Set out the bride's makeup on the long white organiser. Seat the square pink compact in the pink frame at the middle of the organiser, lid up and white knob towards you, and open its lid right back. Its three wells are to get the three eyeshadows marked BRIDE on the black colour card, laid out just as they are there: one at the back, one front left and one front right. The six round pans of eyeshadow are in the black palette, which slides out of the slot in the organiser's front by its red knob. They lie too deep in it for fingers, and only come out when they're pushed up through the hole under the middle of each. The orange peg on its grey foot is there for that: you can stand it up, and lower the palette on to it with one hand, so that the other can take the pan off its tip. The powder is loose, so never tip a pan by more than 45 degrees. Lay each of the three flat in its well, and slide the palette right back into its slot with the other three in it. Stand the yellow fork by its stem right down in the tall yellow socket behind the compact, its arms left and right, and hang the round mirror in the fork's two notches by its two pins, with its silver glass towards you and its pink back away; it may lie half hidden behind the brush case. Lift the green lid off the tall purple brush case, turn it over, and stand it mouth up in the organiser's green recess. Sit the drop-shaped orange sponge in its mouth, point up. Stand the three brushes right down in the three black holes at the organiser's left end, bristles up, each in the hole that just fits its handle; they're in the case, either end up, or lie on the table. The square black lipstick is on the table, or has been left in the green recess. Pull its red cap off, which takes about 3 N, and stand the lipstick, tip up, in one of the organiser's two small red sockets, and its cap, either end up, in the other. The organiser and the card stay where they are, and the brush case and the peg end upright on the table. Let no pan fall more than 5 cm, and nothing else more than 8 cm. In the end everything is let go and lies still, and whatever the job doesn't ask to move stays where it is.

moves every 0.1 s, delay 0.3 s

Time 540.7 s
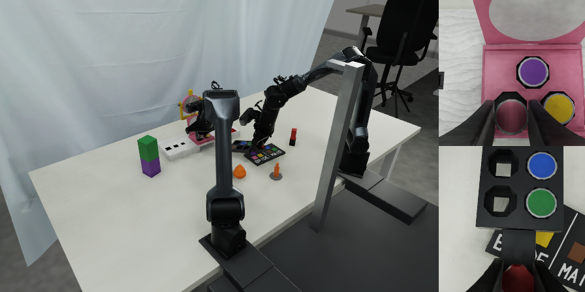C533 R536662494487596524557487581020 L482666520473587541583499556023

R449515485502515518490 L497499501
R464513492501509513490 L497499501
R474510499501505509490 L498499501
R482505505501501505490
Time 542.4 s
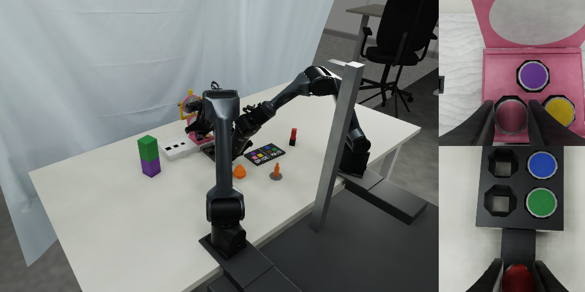C533 R509676490474589538584501555020 L481666521472586542583499556023

R497497501 L499504499
R497497501 L499507498499499500490
R497497501 L499509498
R497497501 L500510498
R497497501 L500508499
R497497501 L500506500
R497498501 L501503501
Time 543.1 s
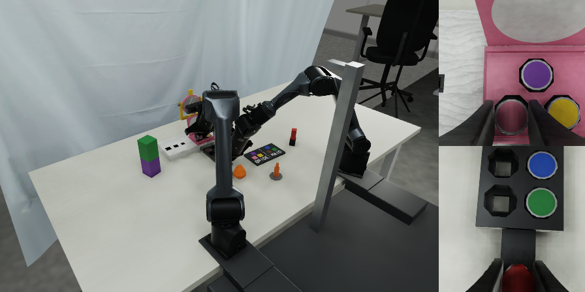C533 R509676490474589538583500555020 L481668520472587541582500557023

R497498501
R497497501 L500501501
R497498501 L499501503
R497498501 L498501503
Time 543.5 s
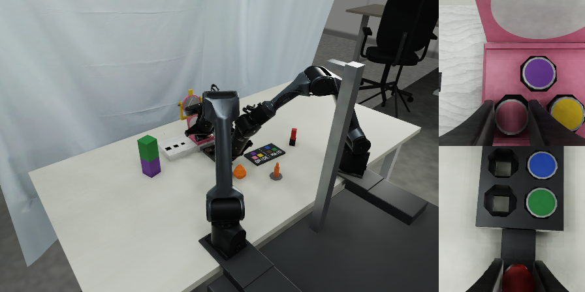C533 R509676490474589538583500555020 L481669520472587541582500557023

R497498501 L498501503
R497497501 L499501502
R497497501
R497498501
R497498501
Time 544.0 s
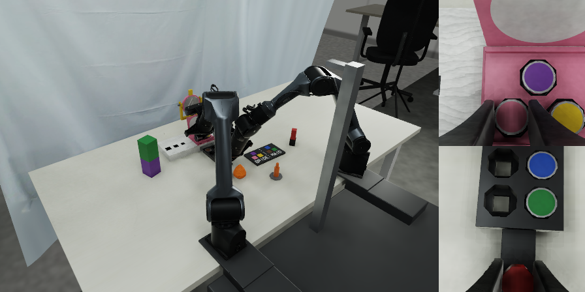C533 R509676490474589538583500555020 L480670521472587541582500557023

R497497501 L499501501500500499514
R497498501 L499501501500500499508
R497498501
R497497501
R497497501 L502501499
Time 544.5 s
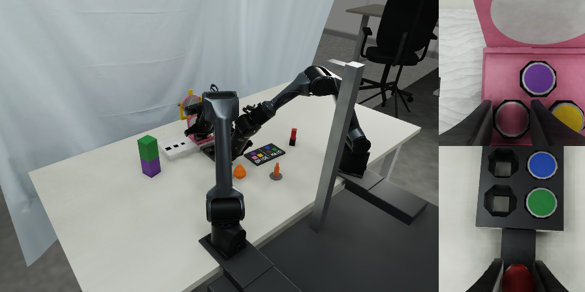C533 R509676490474589538583500555020 L480670521472587541582500557029

R497498501 L502501499
R497498501
R497497501
R497497501
R497498501
R497498501
R497497501
R497497501
R497498501
R497498501 L502489494
R497497501 L505477488
R497497501 L501467480500499500500
R497498501 L496458475502500500500
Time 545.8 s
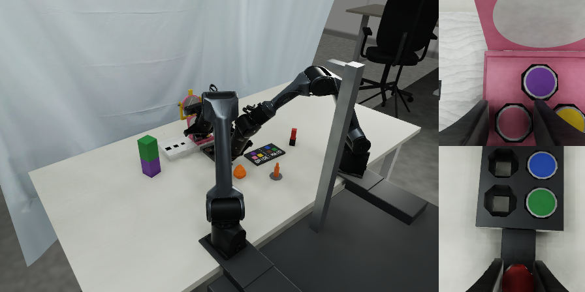C533 R509676490474589538583500555020 L480670521472587541582499557031

R497498501 L480460465
R497497501 L464464456
R497497501 L454471450
R497498501 L453474449
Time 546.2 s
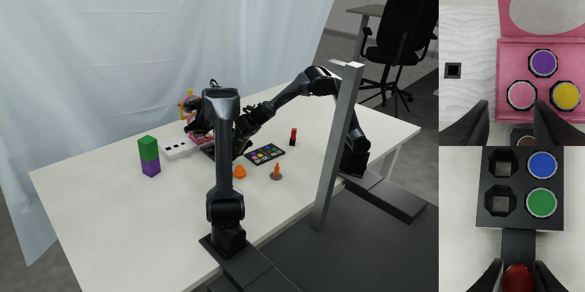C533 R509676490474589538583500555020 L480661515473587542582498557031

R497498501 L461478455501501502500
R497498501 L467481460501501503500
R497498501 L476485471501501503500
R497497501 L482488480502501503500
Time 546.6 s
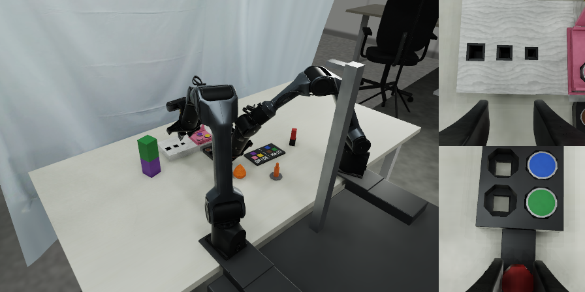C533 R509676490474589538583500555020 L466654497474588540581498558031

R497498501 L489490491502501502500
R497498501 L494491498
R497497501 L497491502
R497497501 L497491502
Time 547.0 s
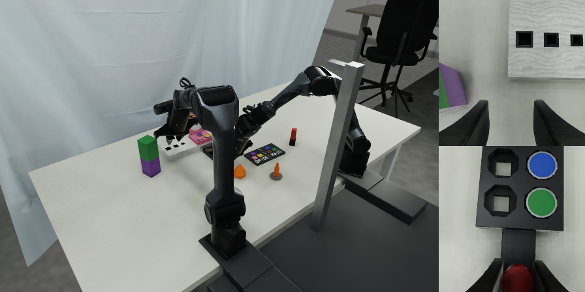C533 R509676490474589538583500555020 L459651487473588539582499557031

R497498501 L497492502
R497497501 L498493502
R497497501 L498495502
R497497501 L499496502
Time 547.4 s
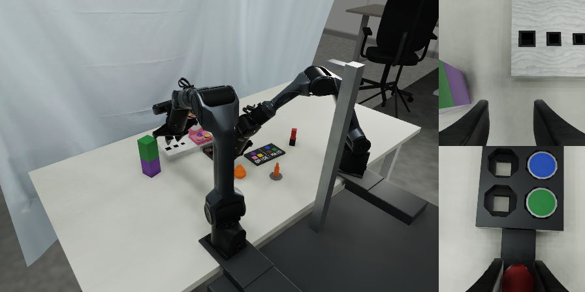C533 R509676490474589538583500555020 L458651486473588540582499557031

R497497501 L499497502
R497497501 L499498502
R497498501
R497498501
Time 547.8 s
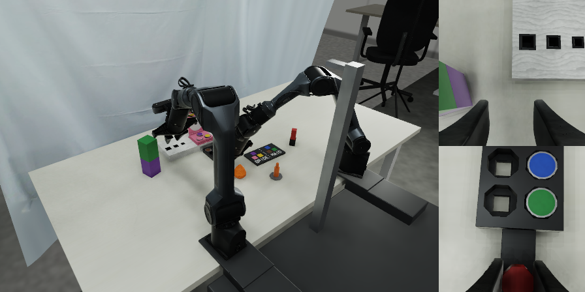C533 R509676490474589538583500555020 L458650487473587541582499557031

R497498501
R497497501
R497497500
R496497499
R496497500
R495497502
R494497504
R492497506
R491496508501500502490
R490496510
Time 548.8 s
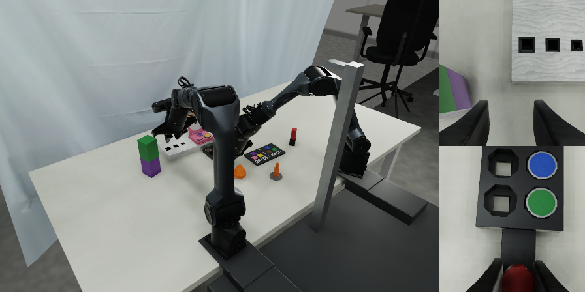C533 R509676490474589538583500555020 L458649487472587541582499557031

R500500500500500500490
R500500500
hold
hold
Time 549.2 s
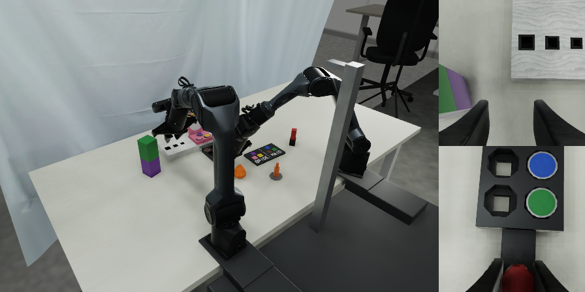C533 R508676490474589538584501555020 L458649487472587541582499557031

R499498500500500501490
R498497500500501501490
R497498501
R496498503
R495497505
R494497507
R500500500500500500490
R500500500
R500500500
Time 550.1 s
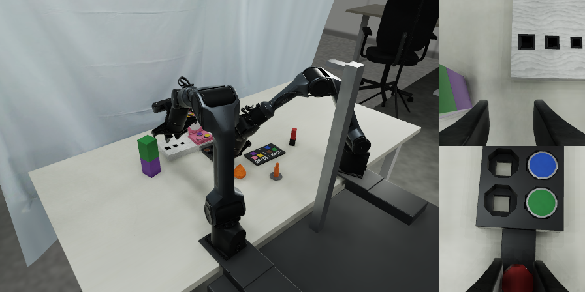C533 R508676490475589538584500555020 L458649487472587541582499557031

hold
R500498500
R500497500500501502490
R499497501
R498498502
R496497504
R495497507
R494497509
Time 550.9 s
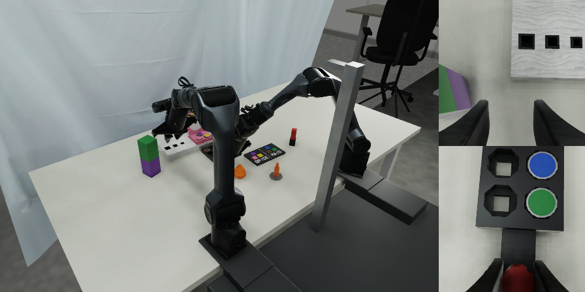C533 R507676490475589538584500555020 L458649487472587541582499557031

R492497511
R491497512501500502490
R491497514
R500500500500500500490
R500500500
R500500501
hold
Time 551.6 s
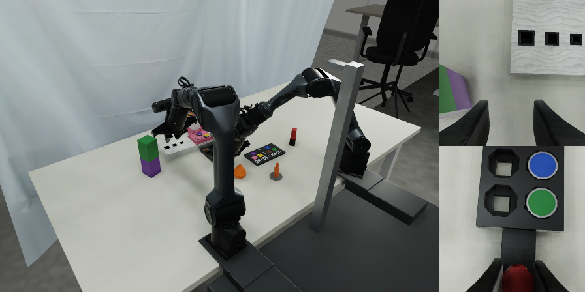C533 R506676490474589538584501554020 L458649487472587541582499557031

R500498501501501500490
R500497500
R500497502
R499497504
R498497506
R496497508
R495497510
R493497512501501501490
R493497513
R500500500500500500490
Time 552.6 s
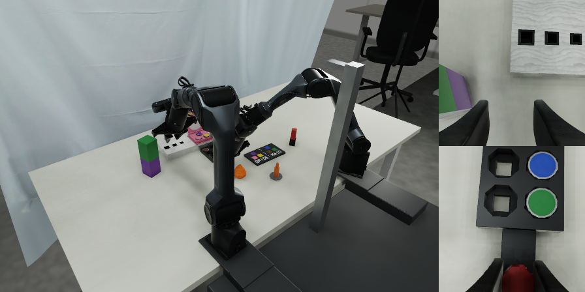C533 R506676490475589538584501553020 L458649487472587541582499557031

R500500500
hold
hold
R500499502501501501490
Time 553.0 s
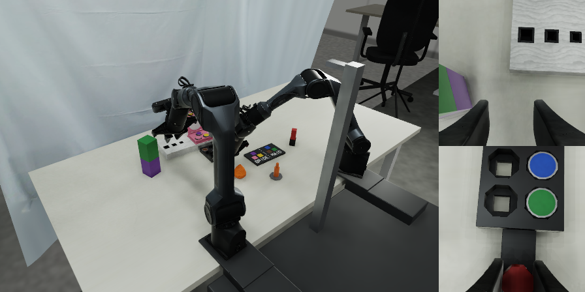C533 R505676490475589538585501553020 L458649487472587541582499557031

R501497502
R500498503
R499497504
R498497507
R497498509
R495497511
R493497513
R500500500500500500490
R500500500
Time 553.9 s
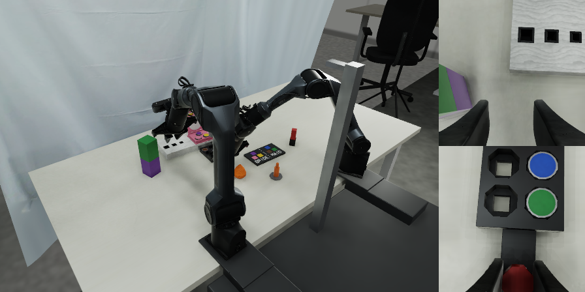C533 R505676490475589539585501553020 L458649487472587541582499557031

R501500500
hold
R502498500501501501490
R504497499
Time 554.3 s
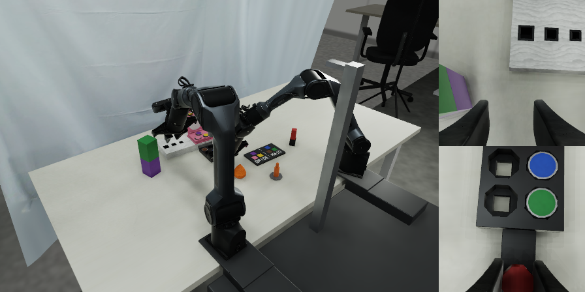C533 R504676490475589538585501552020 L458649487472587541582499557031

R504497499
R503497500
R503496500
R503496500
R503496500
R503496500
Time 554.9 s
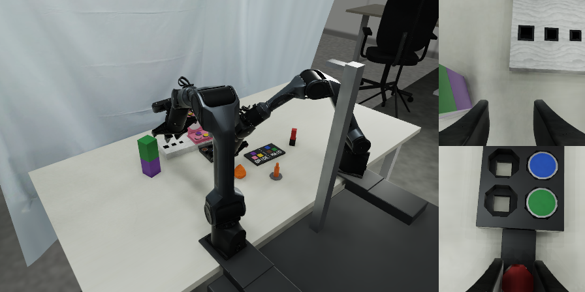C533 R504676490475588539585501552020 L458649487472587541582499557031

R503497500
R503497500
R503498499
R503499499
R502500499
R503503498
R503504498
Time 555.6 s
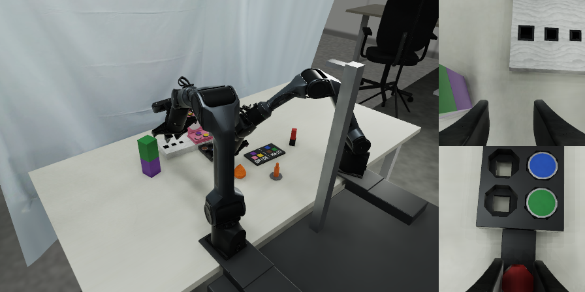C533 R504675490473588540585502553020 L458649487472587541582499557031

R502504498
R502504498
R502503498
R502503498
R502503499
R501502499
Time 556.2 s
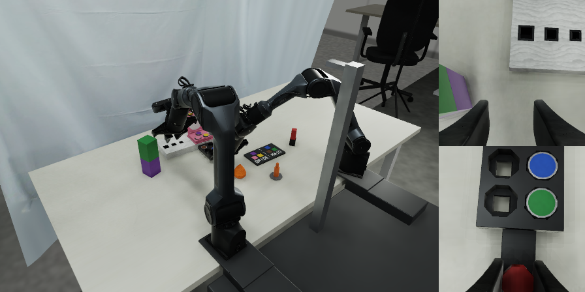C533 R504674490473588540585502553020 L458649487472587541582499557031

R501502500
hold
hold
R500503501502500500490
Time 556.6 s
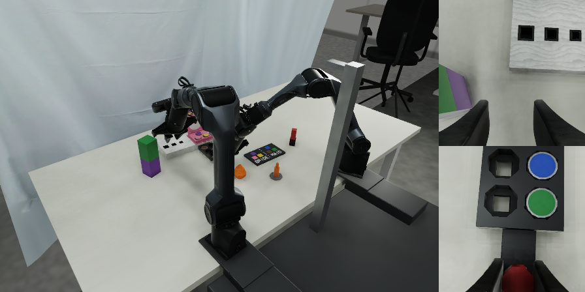C533 R505674490473588539585502552020 L458649487472587541582499557031

R499504502
R499504503
R498502504500499499490
R498501503
R498500501
R500500500
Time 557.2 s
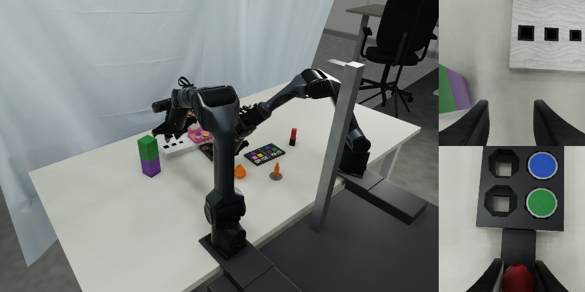C533 R505675491474588540586502551020 L458649487472587541582499557031

hold
hold
hold
R498500501
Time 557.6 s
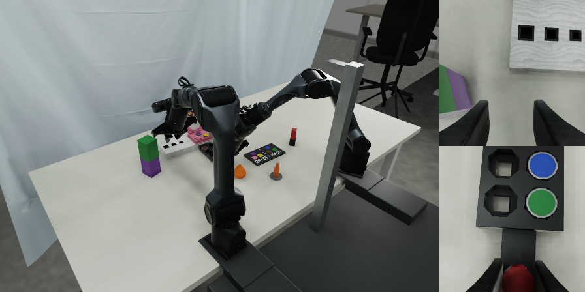C533 R505675491474588540585501552020 L458649487472587541582499557031

R497500502
R496500504
R494500507
R493500509
R493500510
R494500509
R494500509
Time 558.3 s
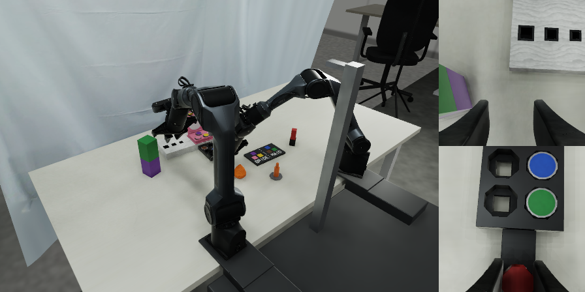C533 R504675491474588540585502552020 L458649487472587541582499557031

R494500509
R493500509
R495500508
R496500505
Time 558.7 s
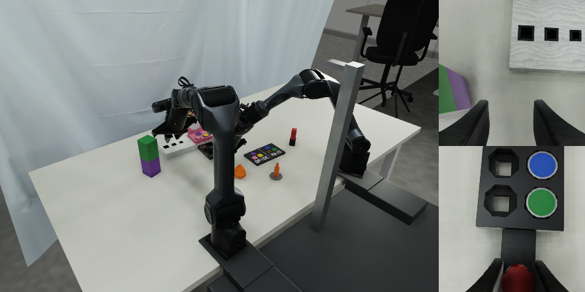C533 R503675493474588539585501552020 L458649487472587541582499557031

R497499503
R497499503
R497500503
R497500503
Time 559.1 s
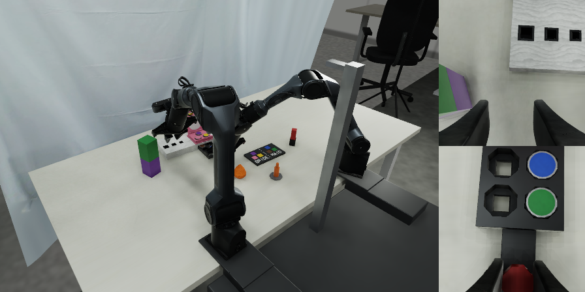C533 R502675495474588540585501552020 L458649487472587541582499557031

R498500502
hold
hold
hold
R494500507500501501490
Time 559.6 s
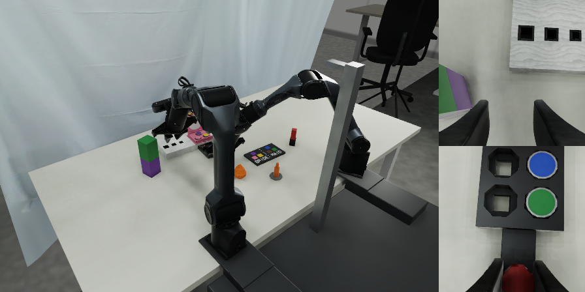C533 R502675495474588540585501552020 L458649487472587541582499557031

R489500514
R486499520
R486499523
R486499524
R486498524
R486498524
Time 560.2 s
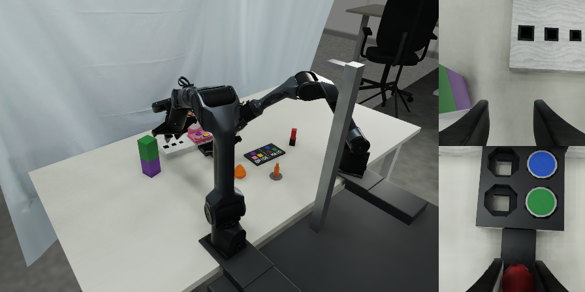C533 R498676500474588540586502551020 L458649487472587541582499557031

R486498523501500500490
R488497520
R491497516
R494497512
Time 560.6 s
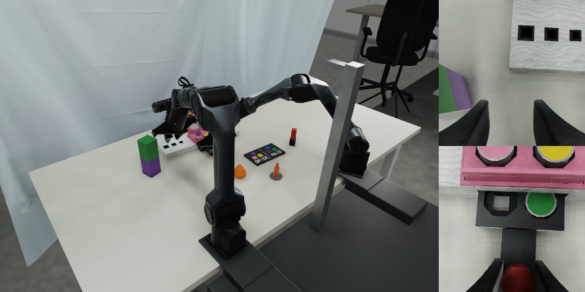C533 R493676509474588540586502551020 L458649487472587541582499557031

R495497509
R496497507
R497497506
R498497504
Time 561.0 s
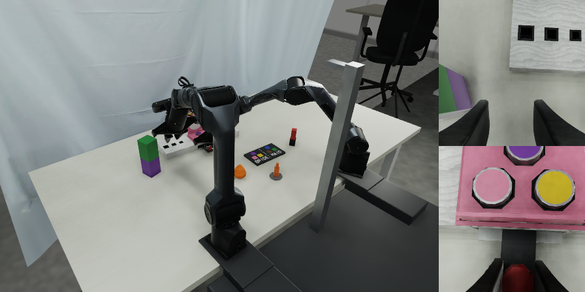C533 R490676514474588540586502551020 L458649487472587541582499557031

R499497503
R499497503
R499497503
R499497503
